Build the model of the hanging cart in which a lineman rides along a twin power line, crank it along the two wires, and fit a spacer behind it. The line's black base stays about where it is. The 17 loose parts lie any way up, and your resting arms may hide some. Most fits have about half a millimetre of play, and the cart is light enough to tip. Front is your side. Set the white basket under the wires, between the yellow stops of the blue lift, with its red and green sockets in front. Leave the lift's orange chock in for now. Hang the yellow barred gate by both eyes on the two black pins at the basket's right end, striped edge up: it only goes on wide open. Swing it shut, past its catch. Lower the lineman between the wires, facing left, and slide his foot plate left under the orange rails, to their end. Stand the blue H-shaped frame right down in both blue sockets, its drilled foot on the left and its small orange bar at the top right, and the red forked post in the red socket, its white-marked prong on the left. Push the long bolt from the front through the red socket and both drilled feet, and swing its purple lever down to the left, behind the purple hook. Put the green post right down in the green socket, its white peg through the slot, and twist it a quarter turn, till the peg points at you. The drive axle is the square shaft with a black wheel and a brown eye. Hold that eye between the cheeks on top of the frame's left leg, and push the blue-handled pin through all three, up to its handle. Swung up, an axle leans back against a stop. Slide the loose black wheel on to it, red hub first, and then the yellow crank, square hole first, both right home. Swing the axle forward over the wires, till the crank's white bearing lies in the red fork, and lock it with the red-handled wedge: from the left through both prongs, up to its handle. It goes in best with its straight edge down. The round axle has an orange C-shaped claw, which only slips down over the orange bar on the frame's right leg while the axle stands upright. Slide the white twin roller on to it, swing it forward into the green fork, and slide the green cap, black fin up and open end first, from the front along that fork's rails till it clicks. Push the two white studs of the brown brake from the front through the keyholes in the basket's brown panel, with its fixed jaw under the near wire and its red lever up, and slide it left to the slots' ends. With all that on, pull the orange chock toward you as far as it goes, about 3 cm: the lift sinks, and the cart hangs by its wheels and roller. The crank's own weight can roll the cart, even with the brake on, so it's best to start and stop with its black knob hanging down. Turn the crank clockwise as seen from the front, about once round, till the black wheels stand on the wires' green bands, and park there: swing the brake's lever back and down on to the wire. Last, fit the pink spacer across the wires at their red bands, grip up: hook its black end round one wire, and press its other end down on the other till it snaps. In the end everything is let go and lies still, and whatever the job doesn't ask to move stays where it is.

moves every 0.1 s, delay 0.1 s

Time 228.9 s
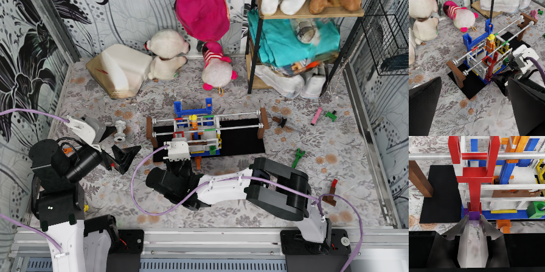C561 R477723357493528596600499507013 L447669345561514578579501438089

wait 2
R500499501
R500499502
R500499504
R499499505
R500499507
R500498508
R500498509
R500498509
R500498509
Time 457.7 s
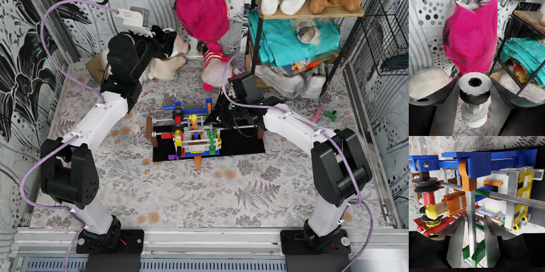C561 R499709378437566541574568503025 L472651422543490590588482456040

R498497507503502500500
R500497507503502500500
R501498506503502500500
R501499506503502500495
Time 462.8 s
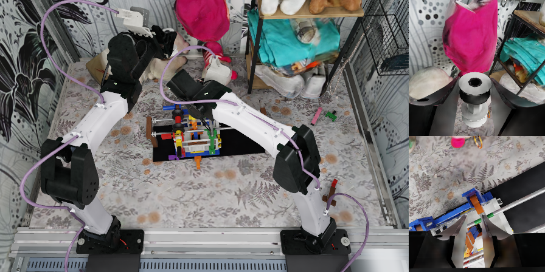C561 R499698389517566574592517464019 L472651422543490590588482456040

R508489509508503494500
R508490508507503494500
R509490507507503495500
R508491506506503495500
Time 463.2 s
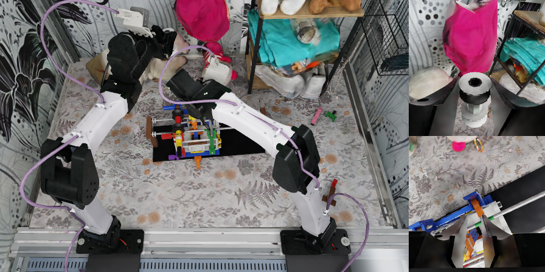C561 R500697390518564575592516465019 L472651422543490590588482456040

R507493505505503496500
R505495503504502497500
R503497502502502499500
R501498501
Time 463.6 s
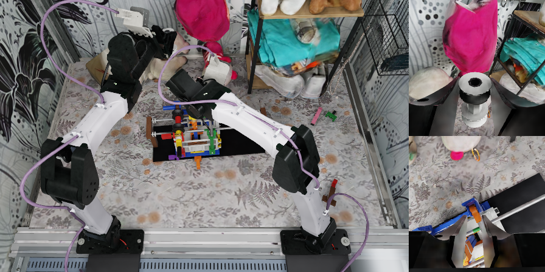C561 R501696391521560577592514463019 L472651422543490590588482456040

hold
hold
R501503499
R501503499
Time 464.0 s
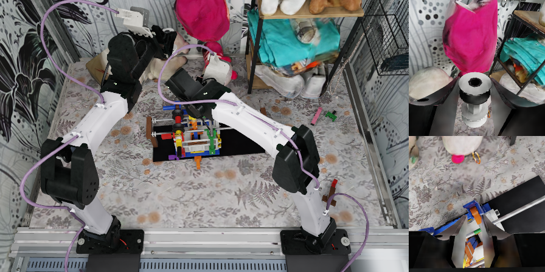C561 R501695391522559578592515463019 L472651422543490590588482456040

R501503499
R501503499
R500503499
R500502498
R500502499
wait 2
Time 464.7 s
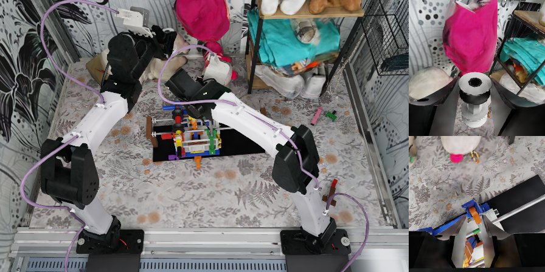C561 R501695391522559578592514463019 L472651422543490590588482456040

R491502498498494505514
R483502497496488511500
R481505488493479515500
R484502479491472518491
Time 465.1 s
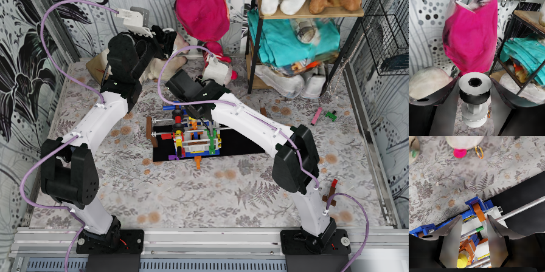C561 R499698390517562576593516466033 L472651422543490590588482456040

R492492473490469521490
R494490470489468522493
R495494470488469521500
R496499468488469520500
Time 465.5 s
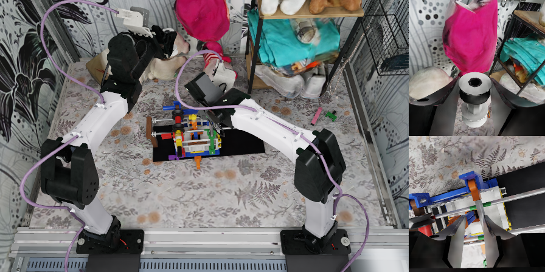C561 R500701382490573568595527484024 L472651422543490590588482456040

R498499472490474517500
R500497476492478515500
R501493486498485511500
R503491494501490508500
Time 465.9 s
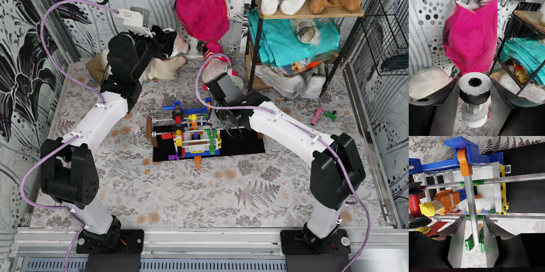C561 R502705375469579553593538497024 L472651422543490590588482456040

R502489497504493506500
R500488500505495505500
R499487500505495504500
R499487500505496504500
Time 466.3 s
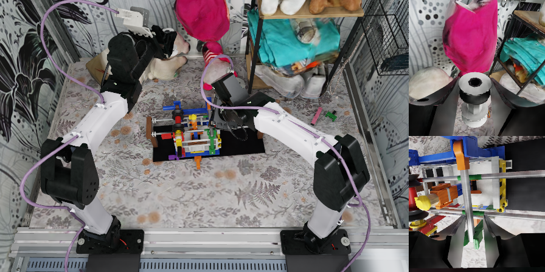C561 R503706374466580550592540500024 L472651422543490590588482456040

R499487500505496504500
R499487500505497504500
R499488501504497504500
R499492502503498503500
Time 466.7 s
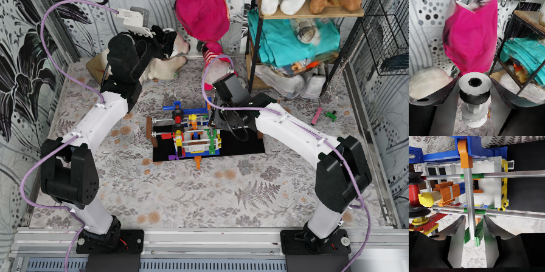C561 R503704373463578551591541503024 L472651422543490590588482456040

R499497502
R500503500
R500505499
R500504499
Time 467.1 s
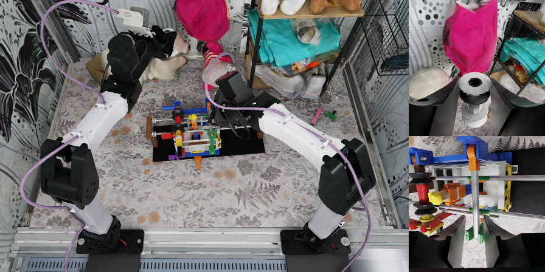C561 R503702374460576552590544505024 L472651422543490590588482456040

R500502500
R500502500
R500502500
R500502500
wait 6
R498503501
R497504503
R495508506501500500500
R493512509
R492513510
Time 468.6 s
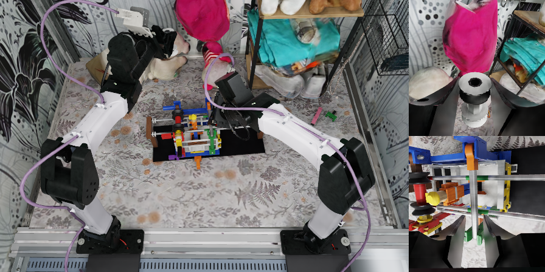C561 R503703374460576552590543505024 L472651422543490590588482456040

R492513510501499499500
R494511508
R495509506
R496503505
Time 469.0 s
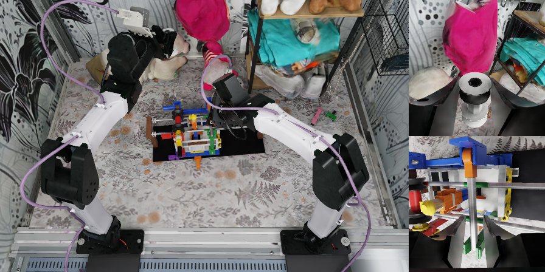C561 R501707376461577551590543505024 L472651422543490590588482456040

R496500504
R497500504
R497500504
R497500503502499500495
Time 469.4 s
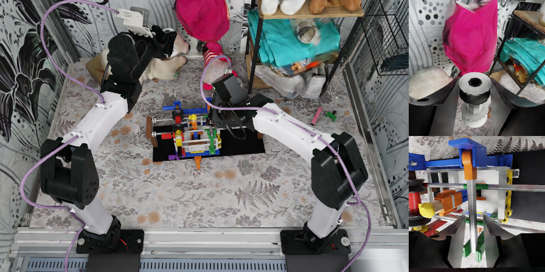C561 R501707376461576551590543505024 L472651422543490590588482456040

R498501503501499500495
R498501502501500500494
R499501501501500500494
R499499500500500500495
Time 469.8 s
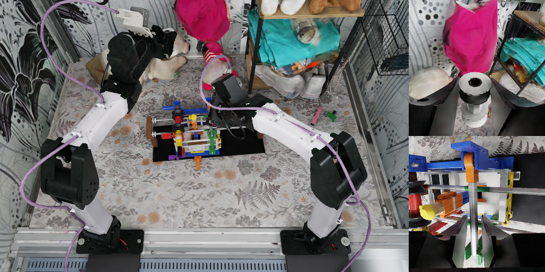C561 R501707377460576552590543506017 L472651422543490590588482456040

R500499500500500500494
R501500500500500500495
R501500500500500500495
R501500500500500500495
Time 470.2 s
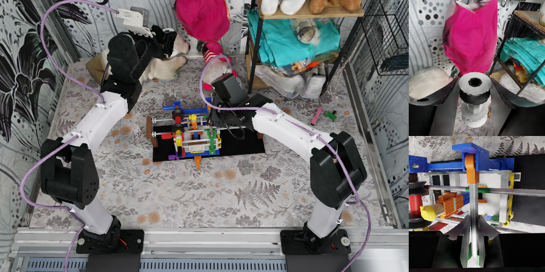C561 R500707377460575552590543506010 L472651422543490590588482456040

R500500499500500500495
R500500499500500500495
R500500499500500500507
hold
